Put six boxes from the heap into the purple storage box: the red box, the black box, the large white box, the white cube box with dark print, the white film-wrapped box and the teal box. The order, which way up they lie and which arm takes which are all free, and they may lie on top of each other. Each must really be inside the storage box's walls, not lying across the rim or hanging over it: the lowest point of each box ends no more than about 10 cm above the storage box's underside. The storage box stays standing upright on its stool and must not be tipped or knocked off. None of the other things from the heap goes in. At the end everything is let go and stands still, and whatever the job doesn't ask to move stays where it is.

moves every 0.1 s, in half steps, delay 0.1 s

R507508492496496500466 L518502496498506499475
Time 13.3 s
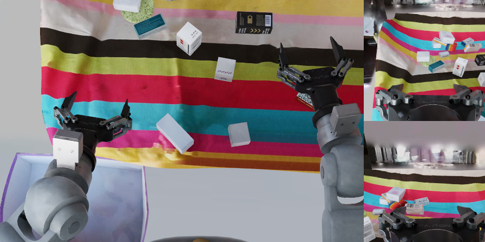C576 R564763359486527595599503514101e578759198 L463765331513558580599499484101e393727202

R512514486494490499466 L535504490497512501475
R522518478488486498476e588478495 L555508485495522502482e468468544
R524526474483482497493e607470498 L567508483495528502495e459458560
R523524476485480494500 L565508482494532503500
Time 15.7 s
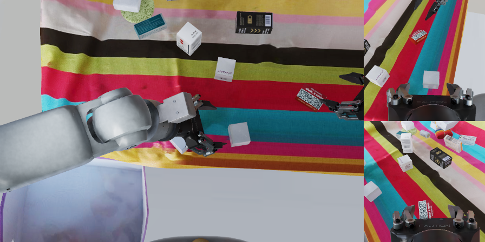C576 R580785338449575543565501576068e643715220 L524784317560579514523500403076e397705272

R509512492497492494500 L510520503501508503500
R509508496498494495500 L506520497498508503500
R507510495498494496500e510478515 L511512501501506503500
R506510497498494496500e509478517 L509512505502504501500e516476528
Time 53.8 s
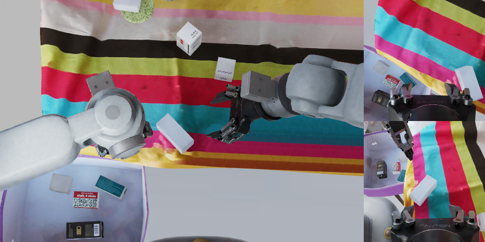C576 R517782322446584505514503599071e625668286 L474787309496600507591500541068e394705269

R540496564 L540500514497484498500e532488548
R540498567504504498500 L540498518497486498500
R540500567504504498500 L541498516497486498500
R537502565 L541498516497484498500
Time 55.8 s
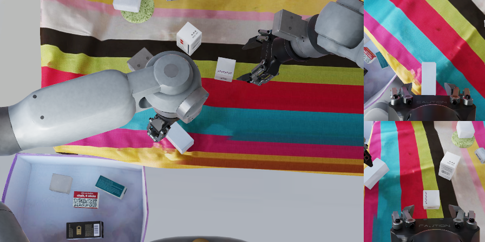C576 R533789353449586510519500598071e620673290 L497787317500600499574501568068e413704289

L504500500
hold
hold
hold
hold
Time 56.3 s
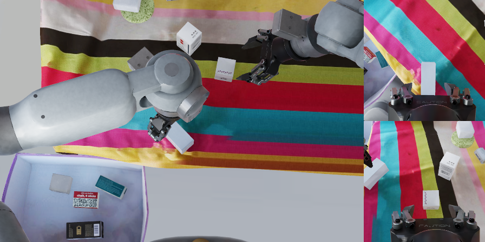C576 R533789354449586510519500598071e619673291 L498787317500600499573501568068e413705289

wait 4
R493514501 L500516500
R485528503 L500532500
R477546501 L498550499
R475556504 L497560501
R476554502 L497558498
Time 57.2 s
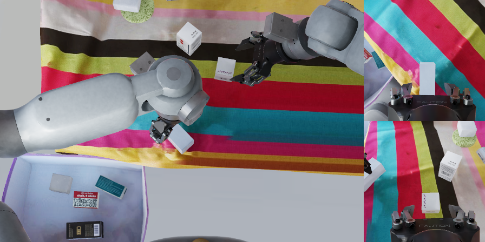C576 R529795355449585510519500598071e616676293 L498794317500600499574500568068e414707288

R479548504 L498552499
R484534505501500498476 L499536502502500501476
R490524501501500498476 L497526501502500501476e502520492
R498510499500500500460e500516500 L499510502500500500460e499514493
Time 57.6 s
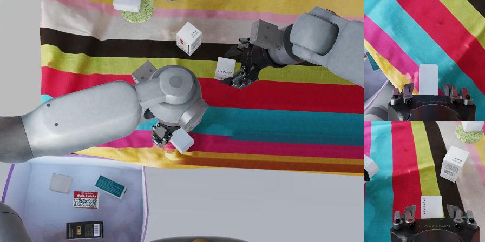C576 R525803355449586510519500598058e611682296 L498803317500600500574500568054e415711287

R501504498500500500460e505512496 L500502500498500499460
R503500499498500499460 L501494503500500500463
R503498499498498499467 L500494500500500500472
R504484500500500500467 L500482500500500500472
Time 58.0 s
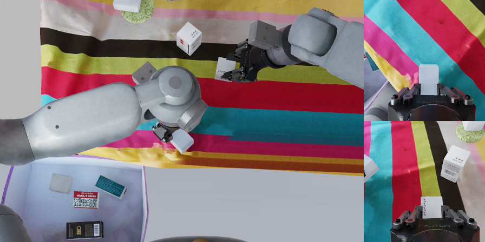C576 R524804355449586510519500598034e611683296 L498804317500600499574501568030e415713286

R507472499500500500467 L499468502500500500472
R506450501 L500448504
R504436500 L498436503
R502440501 L500442504
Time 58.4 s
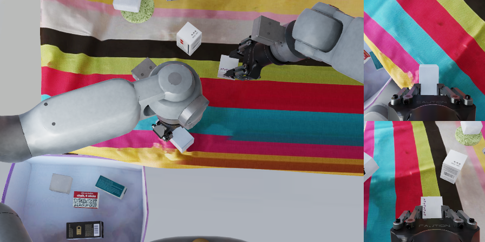C576 R526797355449586509519501598034e613680295 L498797317500600499574501568030e415710287

R500454500 L498456503
R499478497e512498491 L497478501
R500492500e508506493 L499490502
R502502497 L496498500
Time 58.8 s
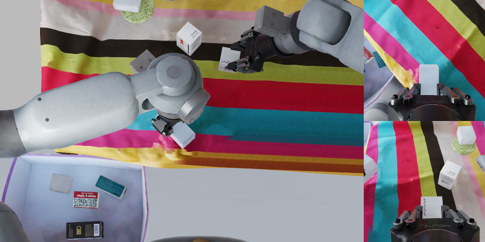C576 R526789356449586510519500598034e616676293 L498790317500600499574501567030e414707288

R502502497 L497498501
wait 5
R495496493 L483494493
R490494485 L468488484
R481490480 L451488477
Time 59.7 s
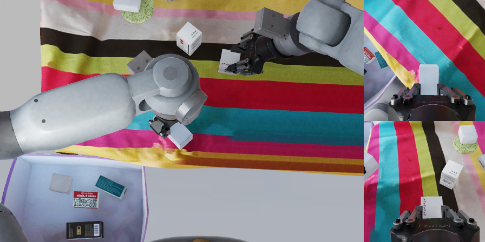C576 R525790354449586509519501598034e617677293 L496789316500600499574501568030e411706287

R478486478 L445490471
R475486475 L442498469
R475488475 L444504466
R474492474 L444508466
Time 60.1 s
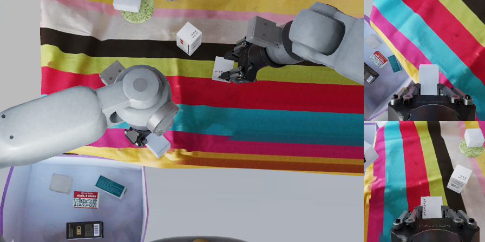C576 R521788349450586509519500598034e617676292 L484788311500600499573501568030e401703278

R474494474 L444510466
R475496472 L442514465
R475498472 L441516467
R476502470 L441518467
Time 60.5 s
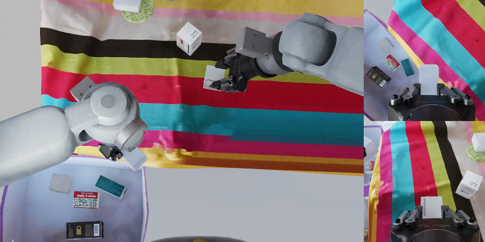C576 R517787344450586510519500598034e618676292 L472790304500600499573501568030e391700267

R474504469 L443516468
R472504468 L442516465
R472504468501498503490 L442516465
R474506469e489492507 L442516465
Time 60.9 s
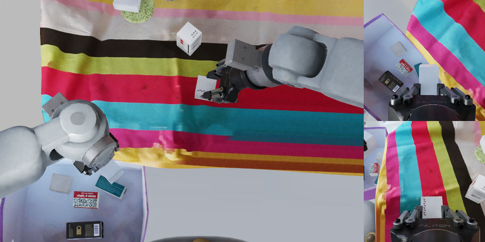C576 R512788338449586510519500598034e617677292 L459793298500600500573500568030e384696255

R477506468e487490511 L443516468
R477506471 L443518468
R476506473 L441520467
R474508469 L442524465
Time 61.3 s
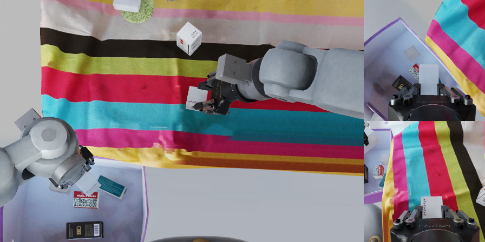C576 R507789333449585510519499598034e615677294 L447796292500600500574500568030e379690243

R474506469 L443526468
R471506465e484496512 L447532468
R469508462e480496514 L445536471
R473508466 L450544471
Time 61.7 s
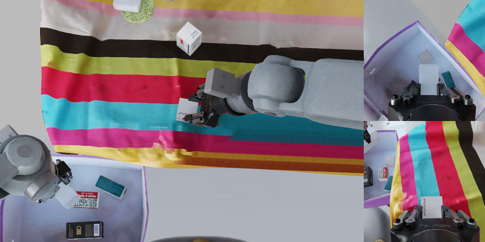C576 R502791327448585510519500598034e613678295 L436802286500600500574500567030e376685233

R479506472 L450548474
R485506478499500502490 L457554474
R488502484 L460558477
R492502493e485482510 L467562481
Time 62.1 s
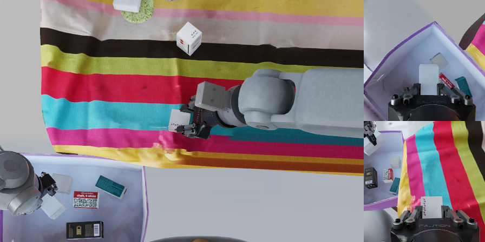C576 R498792322448585510518500598034e611678297 L427812282500600500574500568030e376684230

R495500497e482476511 L474566485
L482568487
L485568489e506536510
L491542492e503526502
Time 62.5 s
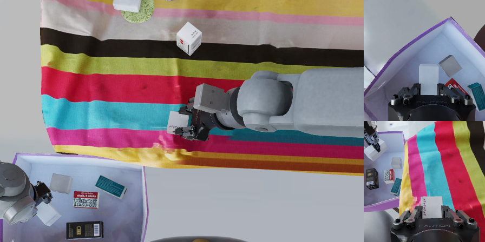C576 R498792321448585510518500598034e609676298 L422825279500600499574501568030e376687232

L496534500
Re490484506 L500538504
Re490484506 L499532497
L498526496
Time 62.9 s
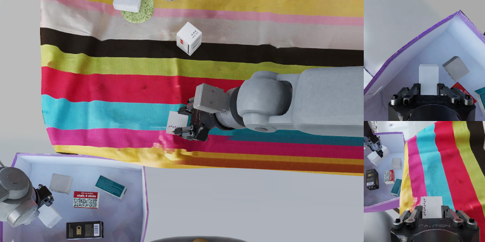C576 R497792321448585510519500598034e608675298 L421832279500600499574501568030e377692234

L498526499
L502526497
L501522498
L502516497
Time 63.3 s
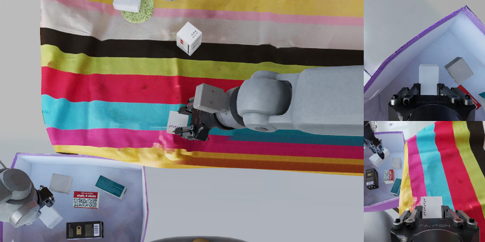C576 R497792321448585510518500598034e608674299 L421837279500600499574501568030e378695235

L500516496
Re493488505 L501516498
Re491488504 L501518498
L501514498500500500526
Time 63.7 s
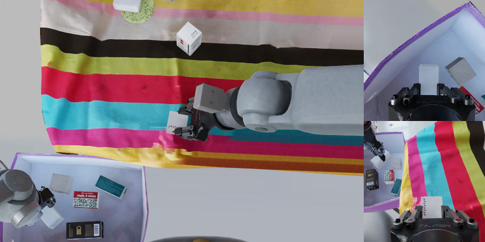C576 R497792321448585510519500598034e607673299 L421839279500600499574501568030e378697236

L502510497500500500526
L502506497500502500522
L502504497500502500507
L503502495
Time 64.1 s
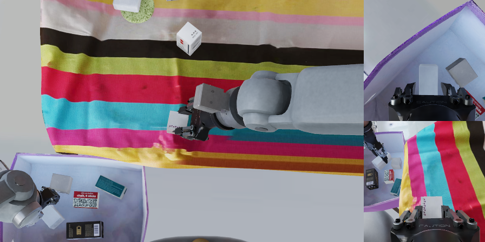C576 R497792321448585510518500598034e607673299 L421841279499600500574501568054e379697237

L503502495
L502502497
L502502497
L502502497
L502502497
L502502497
L502502497
L502502497
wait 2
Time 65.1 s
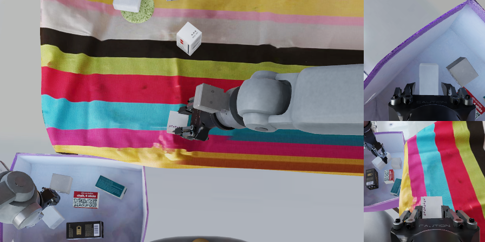C576 R497792321448585510518500598034e606673299 L421841278499600500574501567055e379697236

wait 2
R491492488 L502484501
R481482478 L502466501
R465478460 L498444503
R459482451 L500432504
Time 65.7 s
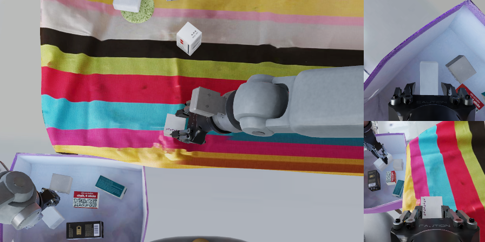C576 R495790318448585510519500598034e606673300 L421837278499600499574501567055e378695235

R455494442 L502428505
R454504439 L502430505
R454514439499498502490 L500430504
R456520440 L500428504
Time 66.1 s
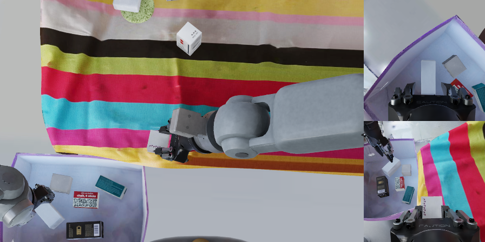C576 R486789309448585511519499598034e601675302 L421823278499600499574501567055e376687230

R457526441 L500428504
R455528445498500503490e455536514 L500428504
R455532449e454540513 L496430502
R459538451 L495430504
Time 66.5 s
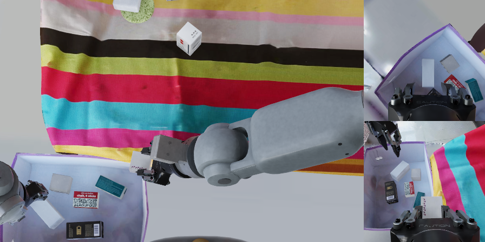C576 R477794299446584511519499598034e592683305 L421809278500600499574501567055e375679223

R457540458 L495438504
R454540463 L495446504
R454544467e467570493 L494456503
R454546472e472576489 L494464503
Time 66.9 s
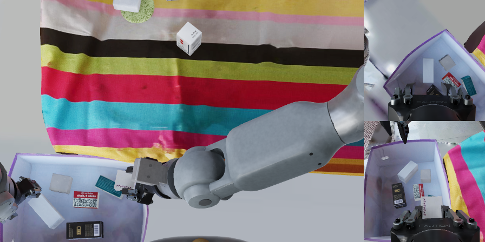C576 R468802291447584511519499598034e583692306 L420797278500600499574501567055e375673218

R455550477499500502490 L495474504
R455550482 L494478503
R458554485 L494484503
R459556488e474572474 L495488502
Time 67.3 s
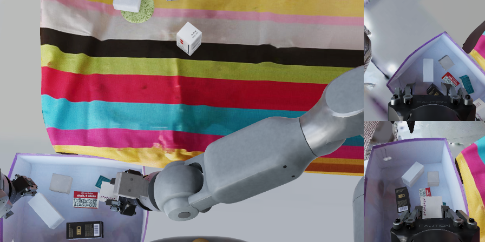C576 R459811286446583510518500598034e575705304 L419793278500600499574501567055e375671215

R459558495499502502490e481578469 L497492501
R461558496 L496494502
R478534499 L498496503
R481530501e490538481 L496498502
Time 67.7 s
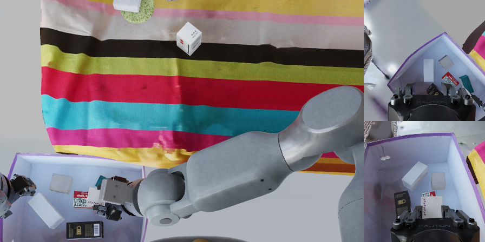C576 R451822285445583510519500598034e569717299 L419792278500600499574501567055e375670214

R478536502e489544475 L496498502
R479534497 L498498503
R483526502 L498498503
R485522503 L496498502
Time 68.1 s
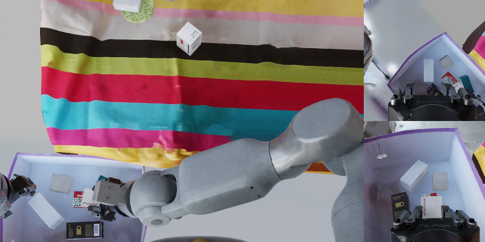C576 R447828285445583510519500598034e566723296 L419792278500600499574501567055e375670214

R488522500e497530480 L496498502
R493520501e503532479 L498498503
R494514499 L498498503
R495512502 L496498502
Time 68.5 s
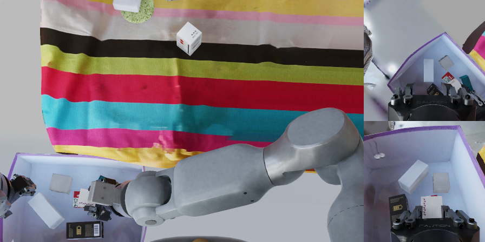C576 R445831286445583511519500598034e565727293 L419792278500600499574501567055e375670214

R491512500 L496498502
R491514500 L498498503
R497512498500498500526e504520484 L498498503
R499508497500498500526e509522484 L496498502
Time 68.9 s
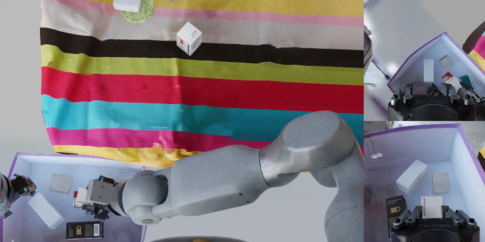C576 R443833286445583511519500598035e563728292 L419792278500600499574501567055e375670214

R502506497500502500522 L496498502
R501502498500502500507 L496498502
R502502497 L498498503
L498498503
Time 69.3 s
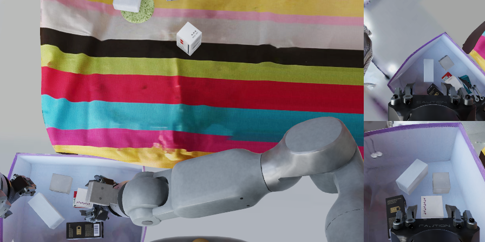C576 R443834286445583511519499598059e564731290 L419792278500600499574501567055e375670214

R501502498 L498498503
L498498503
L499498502
L500498500
hold
R511490497
R518478496
R528456495
R532440495
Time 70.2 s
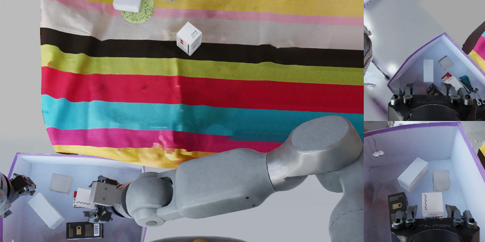C576 R446831285445583511519500598059e568730291 L419792278500600500574501567055e375671214

R542426491
R545416489
R546412487
R546412487
